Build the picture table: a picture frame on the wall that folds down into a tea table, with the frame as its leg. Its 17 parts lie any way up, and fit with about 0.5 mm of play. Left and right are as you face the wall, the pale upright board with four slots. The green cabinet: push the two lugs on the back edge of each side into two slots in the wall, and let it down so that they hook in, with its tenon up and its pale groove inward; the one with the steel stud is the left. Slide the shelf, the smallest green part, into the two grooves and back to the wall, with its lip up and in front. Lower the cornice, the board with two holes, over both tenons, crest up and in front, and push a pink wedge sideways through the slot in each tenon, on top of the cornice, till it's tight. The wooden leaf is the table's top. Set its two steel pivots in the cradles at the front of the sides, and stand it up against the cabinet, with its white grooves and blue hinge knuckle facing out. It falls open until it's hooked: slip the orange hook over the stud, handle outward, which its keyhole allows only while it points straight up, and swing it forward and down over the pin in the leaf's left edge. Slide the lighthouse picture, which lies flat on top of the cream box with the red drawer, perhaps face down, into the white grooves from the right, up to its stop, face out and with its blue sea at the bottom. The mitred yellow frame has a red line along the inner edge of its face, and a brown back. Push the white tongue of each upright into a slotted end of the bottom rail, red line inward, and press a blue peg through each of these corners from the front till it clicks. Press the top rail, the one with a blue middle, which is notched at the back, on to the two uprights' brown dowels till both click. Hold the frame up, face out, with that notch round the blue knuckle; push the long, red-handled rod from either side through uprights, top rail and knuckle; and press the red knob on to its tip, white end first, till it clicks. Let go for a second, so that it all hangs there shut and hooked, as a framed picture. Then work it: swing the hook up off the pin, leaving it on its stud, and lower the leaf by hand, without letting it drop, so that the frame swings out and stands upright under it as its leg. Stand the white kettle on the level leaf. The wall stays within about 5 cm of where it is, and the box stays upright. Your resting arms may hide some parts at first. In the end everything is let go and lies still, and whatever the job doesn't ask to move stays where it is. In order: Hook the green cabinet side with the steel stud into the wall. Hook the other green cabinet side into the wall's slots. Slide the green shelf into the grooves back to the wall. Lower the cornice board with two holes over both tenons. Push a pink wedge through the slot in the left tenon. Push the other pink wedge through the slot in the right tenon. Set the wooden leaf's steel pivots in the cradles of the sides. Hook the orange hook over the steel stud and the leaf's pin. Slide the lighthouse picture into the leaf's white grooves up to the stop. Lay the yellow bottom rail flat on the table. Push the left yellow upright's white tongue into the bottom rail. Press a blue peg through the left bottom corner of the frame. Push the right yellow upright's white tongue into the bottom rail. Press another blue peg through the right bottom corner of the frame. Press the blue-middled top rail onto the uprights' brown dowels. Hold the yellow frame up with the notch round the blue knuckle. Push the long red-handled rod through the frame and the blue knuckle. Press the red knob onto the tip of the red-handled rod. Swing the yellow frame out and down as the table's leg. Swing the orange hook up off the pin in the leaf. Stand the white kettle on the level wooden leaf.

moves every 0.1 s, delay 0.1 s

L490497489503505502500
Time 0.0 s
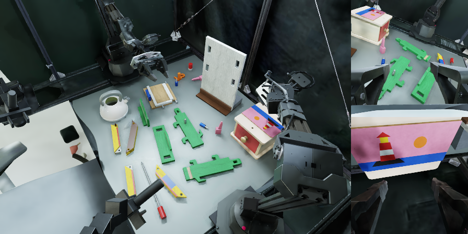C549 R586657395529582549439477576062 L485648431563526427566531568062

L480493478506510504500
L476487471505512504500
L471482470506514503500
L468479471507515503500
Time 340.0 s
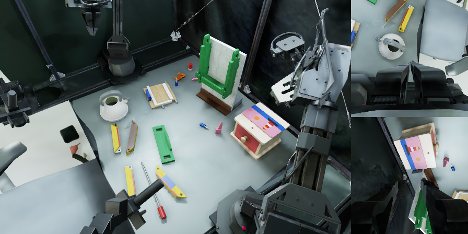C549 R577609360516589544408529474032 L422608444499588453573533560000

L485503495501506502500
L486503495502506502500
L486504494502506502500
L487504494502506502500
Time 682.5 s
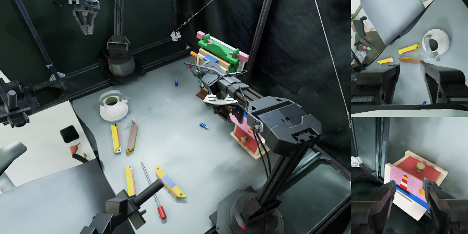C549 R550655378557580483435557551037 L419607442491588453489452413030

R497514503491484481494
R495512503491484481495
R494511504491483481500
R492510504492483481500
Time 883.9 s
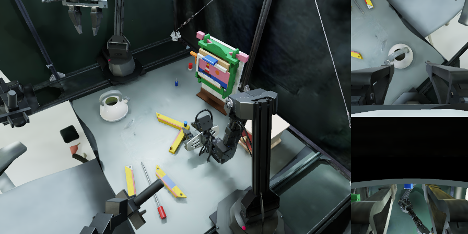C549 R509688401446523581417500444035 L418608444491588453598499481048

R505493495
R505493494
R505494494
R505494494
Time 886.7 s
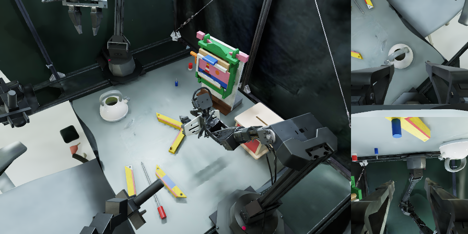C549 R504668399448541575416491446042 L418608444491588453598499481048

R463507502481503497500
R460511498480503497500
R460513492480504496505
R460512487481503496505
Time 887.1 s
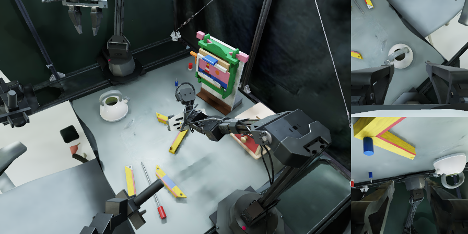C549 R492673397454562563413482454044 L418608444491588453598499481048

R470506491488502498500
R472506488489502497500
R469507486488503495500
R470505486490501495500
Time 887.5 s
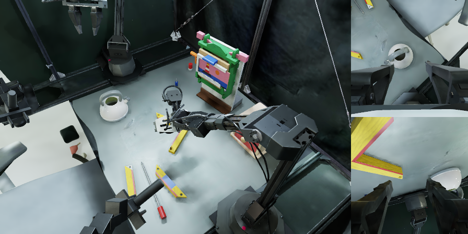C549 R483679392460575552410478462047 L418608444491588453598499481048

R470504483490500495500
R470504479488501495500
R471503479489501496500
R471502475489501496500
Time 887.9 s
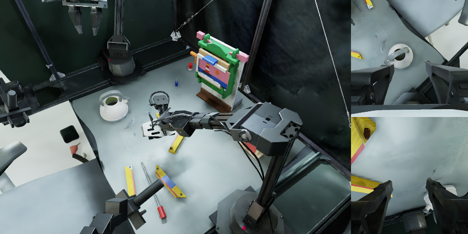C549 R475683383466585541408480466047 L418608444491588453598499481048

R471502472488502495500
R472500472489501495500
R473499469489501494500
R474498467489501493500
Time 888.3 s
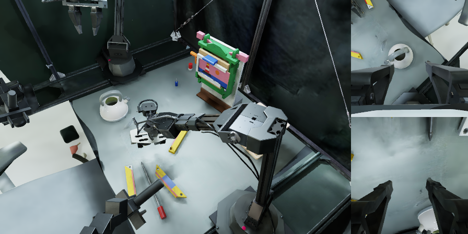C549 R468686373475593528406483471047 L418608444491588453598499481048

R475498465489501493500
R477497463490500493500
R479496462490500493500
R480495464491500493500
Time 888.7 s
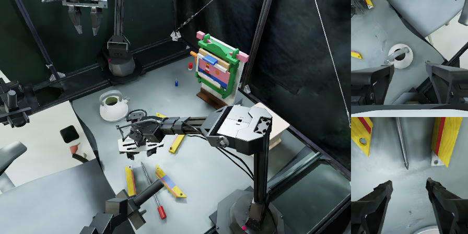C549 R463688360486598514404490474047 L418608444491588453598499481048

R483493474494500495500
R486493479496500496500
R488492482497500497500
R489492482497499497500
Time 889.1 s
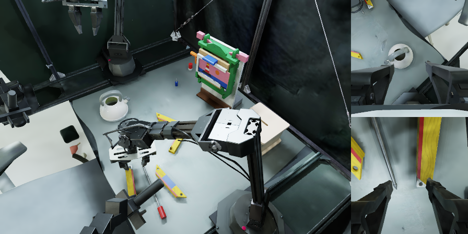C549 R460688351494600507403496475047 L418608444491588453598499481048

R490492487
R490492490498500499500
R490492491
R490491491499500500500
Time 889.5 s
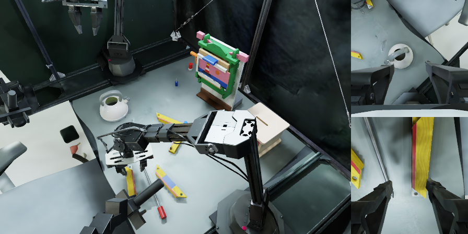C549 R459688347497600504403498475047 L418608444491588453598499481048

R490491491499499500500
R490491491499500500500
R490491492499500500500
R490492492499500500500
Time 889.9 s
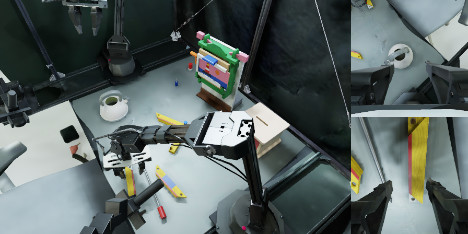C549 R459688344500600501403500475047 L418608444491588453598499481048

R492493493
R492492497
R493492499
R492492499
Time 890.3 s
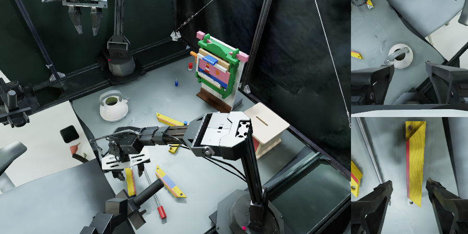C549 R458688342501600500403501475047 L418608444491588453598499481048

R492492500
R492492500
R493492500
R493492499
R493492500
R493492499
R493492499
R493492500
R493492500
R492500499
R493506499
R494508498
R496508498
R497507497
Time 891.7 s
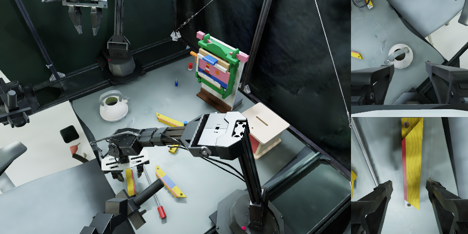C549 R457691343500600501403500475047 L418608444491588453598499481048

R497506497
R497504497
R497504496
R497504497
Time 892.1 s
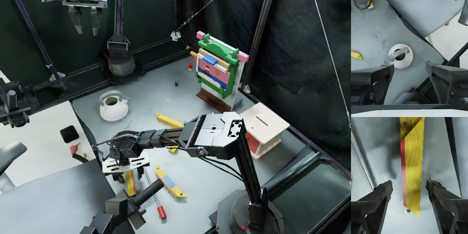C549 R457694343500600501403500475047 L418608444491588453598499481048

R498504497
R497501497
R497498498
R497497497
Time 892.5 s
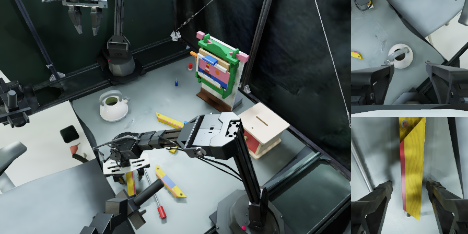C549 R457696343500600501403500476047 L418608444491588453598499481048

R497497498
R496497497
R497497497
R497498497
R497498497
R497498497
R497498498
R497497497
R497498497
R497497497
R497498497
R498498498
R497498497
R496496497
R495494496501498501500
R494494497
R495495497
R495495499
R496495501
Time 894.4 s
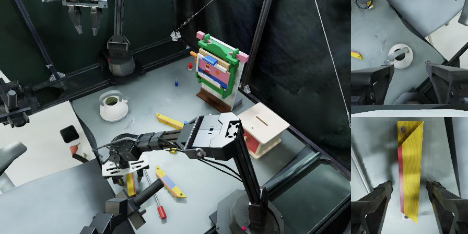C549 R457696341500600501403500474047 L418608444491588453598499481048

R497496502
R500499503500501500500
R499498503
R499498502
R499498503
R499498503
R499498503
R498498502
R499498502
R499498503
R498498503
R499498503
R498498503
R498498503
R499498503
R499498503
R497496505
R497494507500501502500
R497494506
R497495505
R496494505
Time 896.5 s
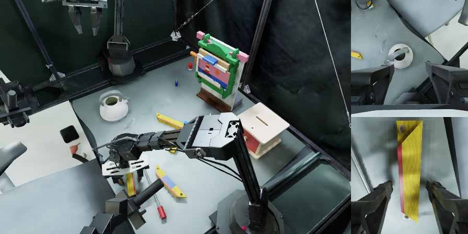C549 R457696341500600500403500475047 L418608444491588453598499481048

R497495504
R497496504
R498497502
R498496503
R499496503
R499496503
